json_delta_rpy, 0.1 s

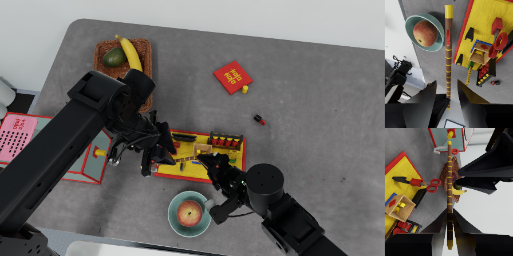R 301 -4 201, 53 74 -42, 25 34 91, 7. L 299 68 201, -19 -57 -80, 95 10 -30, 29. Camera 144 5 765, 38 4 -92, 11 -99 0

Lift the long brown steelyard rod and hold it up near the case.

{"right": {"grip": 0.00}, "left": {"position": {"x": -1.0, "y": -2.8, "z": -4.3}, "grip": 0.34}}
